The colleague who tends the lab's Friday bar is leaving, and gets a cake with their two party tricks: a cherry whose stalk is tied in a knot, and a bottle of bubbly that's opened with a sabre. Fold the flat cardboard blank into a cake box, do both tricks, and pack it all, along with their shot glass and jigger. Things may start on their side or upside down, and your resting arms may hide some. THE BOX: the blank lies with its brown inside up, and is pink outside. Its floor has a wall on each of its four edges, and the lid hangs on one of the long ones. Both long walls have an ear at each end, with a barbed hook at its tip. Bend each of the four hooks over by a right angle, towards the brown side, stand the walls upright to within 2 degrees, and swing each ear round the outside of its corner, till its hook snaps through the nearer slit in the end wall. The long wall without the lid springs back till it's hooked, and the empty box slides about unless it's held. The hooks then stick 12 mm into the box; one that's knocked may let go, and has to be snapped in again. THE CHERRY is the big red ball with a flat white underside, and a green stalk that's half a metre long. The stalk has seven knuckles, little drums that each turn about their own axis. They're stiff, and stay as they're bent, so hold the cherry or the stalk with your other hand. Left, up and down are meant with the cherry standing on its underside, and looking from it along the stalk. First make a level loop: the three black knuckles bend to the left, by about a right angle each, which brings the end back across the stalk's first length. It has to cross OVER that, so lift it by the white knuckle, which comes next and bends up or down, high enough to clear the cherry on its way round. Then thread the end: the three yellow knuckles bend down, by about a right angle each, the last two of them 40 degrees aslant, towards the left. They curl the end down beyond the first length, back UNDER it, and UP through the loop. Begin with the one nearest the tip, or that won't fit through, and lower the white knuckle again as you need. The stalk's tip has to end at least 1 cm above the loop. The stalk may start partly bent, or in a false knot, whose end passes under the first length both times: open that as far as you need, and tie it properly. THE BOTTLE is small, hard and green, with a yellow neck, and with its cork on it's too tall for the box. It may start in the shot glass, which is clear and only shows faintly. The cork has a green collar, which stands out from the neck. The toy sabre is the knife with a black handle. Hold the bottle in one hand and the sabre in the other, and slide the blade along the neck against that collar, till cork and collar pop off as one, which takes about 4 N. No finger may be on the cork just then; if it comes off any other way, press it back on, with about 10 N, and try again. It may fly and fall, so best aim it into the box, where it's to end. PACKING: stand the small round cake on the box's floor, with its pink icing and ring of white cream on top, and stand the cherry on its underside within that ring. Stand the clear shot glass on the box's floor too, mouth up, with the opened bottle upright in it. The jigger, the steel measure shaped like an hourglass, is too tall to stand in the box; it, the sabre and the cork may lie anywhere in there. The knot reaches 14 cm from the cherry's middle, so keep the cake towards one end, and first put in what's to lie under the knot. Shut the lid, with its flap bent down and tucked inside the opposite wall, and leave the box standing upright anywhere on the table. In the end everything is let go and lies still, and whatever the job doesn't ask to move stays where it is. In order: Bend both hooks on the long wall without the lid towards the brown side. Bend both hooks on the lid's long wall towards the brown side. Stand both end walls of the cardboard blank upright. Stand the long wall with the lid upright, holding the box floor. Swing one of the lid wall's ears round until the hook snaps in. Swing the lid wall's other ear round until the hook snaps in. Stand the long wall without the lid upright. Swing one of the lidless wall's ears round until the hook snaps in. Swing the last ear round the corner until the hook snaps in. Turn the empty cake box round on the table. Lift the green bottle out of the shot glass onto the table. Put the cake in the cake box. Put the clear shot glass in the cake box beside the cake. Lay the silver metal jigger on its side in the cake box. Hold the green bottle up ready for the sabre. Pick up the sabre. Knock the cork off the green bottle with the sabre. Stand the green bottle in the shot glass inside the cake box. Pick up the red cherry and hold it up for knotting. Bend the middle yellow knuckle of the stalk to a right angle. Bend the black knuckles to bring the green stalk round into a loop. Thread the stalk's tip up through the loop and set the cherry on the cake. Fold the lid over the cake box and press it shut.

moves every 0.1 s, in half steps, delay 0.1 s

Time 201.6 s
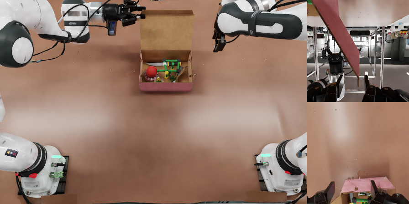C569 R573704397498600498493498400069e628592298 L494686430600500498502498600042e394618338

R660458487 L502504510
R610470483 L502504508
R562482481 L502504504
R522494478
R506502478
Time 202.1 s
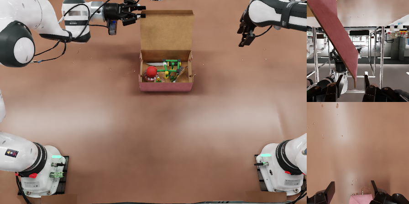C569 R596698398497600499493498400069e638590292 L494687431600500498502498600042e394619339

R504502480
R506502482
R506500484
R506500484
R506500486
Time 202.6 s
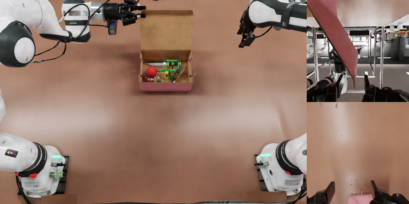C569 R596698398497600498493498400069e638590291 L494687431600500498502498600042e394620339

R506500486
R506498486
R504498486
R504496486
R504496486
R504496488
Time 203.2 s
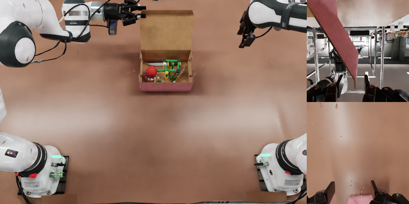C569 R596698397497600498494498400069e638590291 L494687431600500498502498600042e394620339

R504496488
R504496488
R504496488
R504496488
R504496488
R502496490
R502498492
R502500496
hold
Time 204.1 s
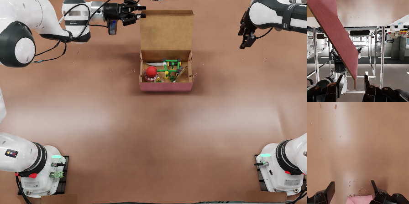C569 R597698396498600498494498400069e638589291 L494687431600500498502498600042e394620339

hold
hold
L500500500500500500460
L500500500500500500460
L500500500500500500460
L500500500500500500476
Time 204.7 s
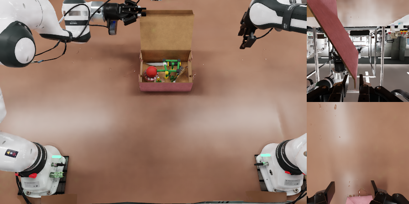C569 R597698396498600498494497400069e639589290 L494687431600500498502498600007e394620339

L500500500500500500493
hold
hold
hold
hold
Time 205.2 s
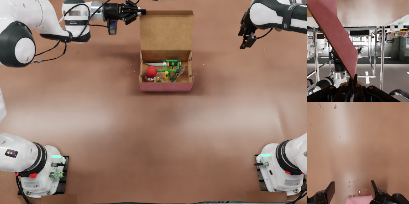C569 R597698396498600498494497400069e639589290 L494687431600500498502498600004e394620339

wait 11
L500498496508500500497
L500498492516500498497
L498494484530500498497
L498492476540500498497
L498488462552500498497
L498484450560500498497
L499480434572500499497
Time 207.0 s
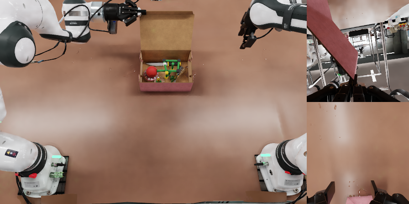C569 R597698396498600498494497400069e639589290 L494687430600500498502475597004e394619338

L497476420580500499497
L497476408588498499497
L495478400592498499497
L493484396596498497497
L493490392598496497497
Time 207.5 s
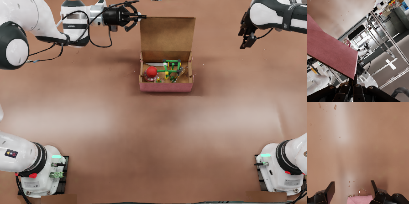C569 R597698396498600498494497400069e639589290 L495685419600500496502428569004e394613333

L491498392600496497497
L491504390600496499497
L491514388602496499497
L493520388602496501497
L493530390604496501497
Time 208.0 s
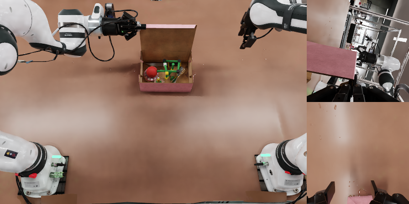C569 R597698396498600498494497400069e639589290 L494685406600499497499402519004e393606326

L493538392606496501497
L493546396608496501497
L493554398608496503497
L493562404608496503497
L493570410610494503497
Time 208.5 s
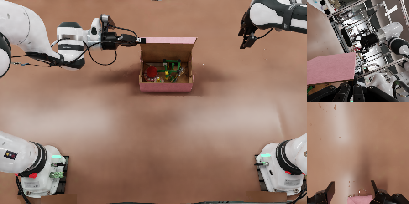C569 R597698396498600498494497400069e639589290 L494690391600498496496412452004e393602321

L493574416598494503496
L495578420586494503496
L495578430570494505496
L494578440560494504496
L494572452550494502496
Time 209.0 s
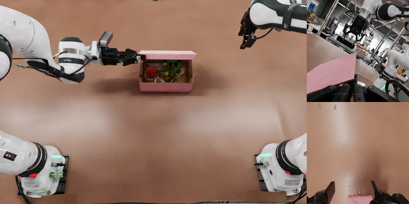C569 R597698396498600498494497400069e639589290 L494700378600499496496452413004e394602320

L494570460544494502496
L494564468538494502496
L494560474534494502497
L496546482524494502497
L496534490514494502496
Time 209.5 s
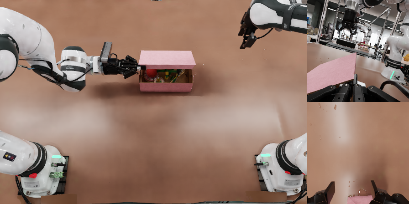C569 R597698396498600498494497400069e639589290 L493709372600499496496476403004e396604322

L496524496508494502497
L496520498506494504497
L496520498506494504497
L496520498506494504497
L496520498506494504497
L496518498506494504497
L496518498506494504496
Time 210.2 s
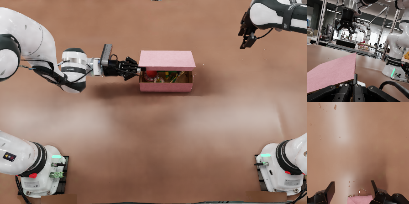C569 R597698396498600498494497400069e639589290 L493710371600499496496477403004e396605323

L496518498504494504497
L496518498502496504497
L496518498502496504497
L496518498502496504497
L496518498502496504497
L496518498502496504497
L496518498502496504497
L496516498502496504497
L496514500
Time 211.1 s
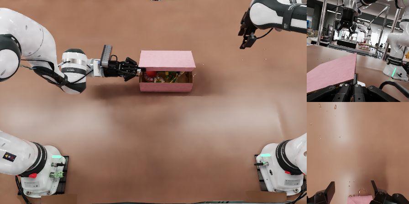C569 R597698396498600498494497400069e639589290 L493711371600499497497478402004e397605323

L496512502
L496510502
L496510502
L498506502502498504527
L498504500502498504527
L498504500502498504527
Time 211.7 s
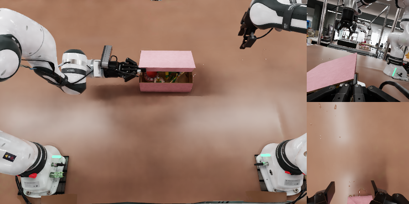C569 R597698396498600498494497400069e639589290 L493712371600500498498478402011e397605323

L500494498502498500513
L474488498
L444486498
L428462497502500498485
L420434493502502496485
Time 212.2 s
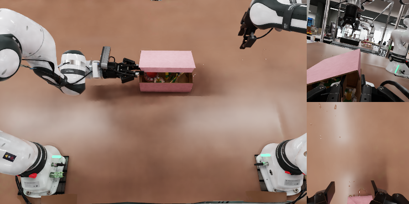C569 R597698396498600498494497400069e639589290 L490715372600502500501478402030e396605323

L448406502508506510470
L478388508512510526484
L518400526520512552485
L546416538525514574500
L566434551529514584500
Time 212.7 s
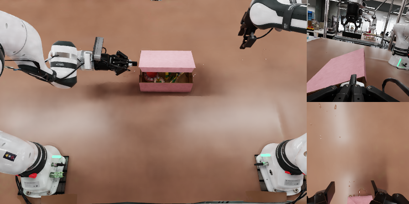C569 R597698396498600498494497400069e639589290 L485707378597523499502487401000e392598313

L575446563531514588500
L576496533522508560500
L572544503514504530500
L544586470504504512500
L518606460500502506500
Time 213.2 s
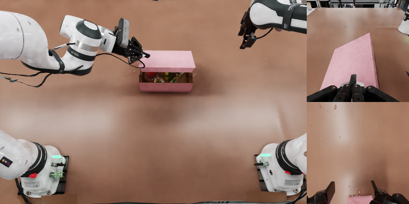C569 R597698396498600498494497400069e639589290 L498705381583556499499500400000e395594303

L506594470
L500578472
L498562474
L498554474
L498544480
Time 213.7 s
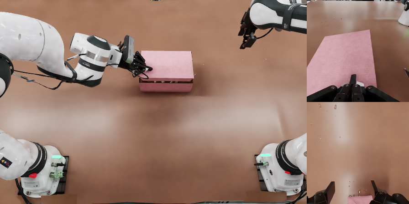C569 R597698396498600498494497400069e639589290 L500721376582557499500499400000e401599309

L498538480
L498534480
L498532482
L498534482
L498534482
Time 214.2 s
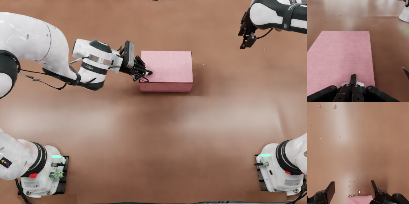C569 R597698396498600498494497400069e639589290 L499727374582557500500500400000e403600312

L500536482
L498542480
L498542480
L498542480498504504500
L498542480498506504500
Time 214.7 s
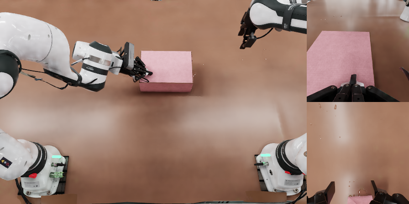C569 R597698396498600498494497400069e639589290 L500728374583556501501501400000e403601312

L498542480498506504500
L498542480498506504500
L498542480498506504500
L498542480498506504500
L498542480498506504500
L498542480498506504500
L498542480498504504500
L498514484498504504500
L498488486498506504500
L492462490498506504500
L486438494498506504500
L456430506498504504514
L426428517498502502513
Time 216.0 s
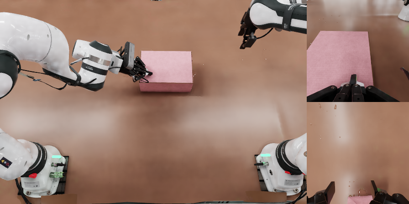C569 R597698396498600498494497400069e639589290 L499726374582558499499501400001e401600311

L388436525498500500527
L364446525498500498514
L352452523496502498528
L352456521496504498519
L356454519496504498529
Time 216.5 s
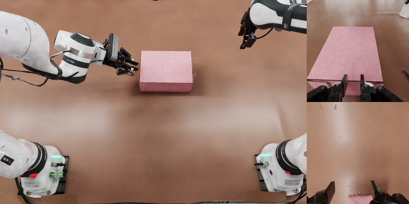C569 R597698396498600498494497400069e639589290 L480722382581559501500502400034e394596308

L360456519496502498516
L362456517498502498528
L362456517498502498515
L404460505498504498513
L444464496
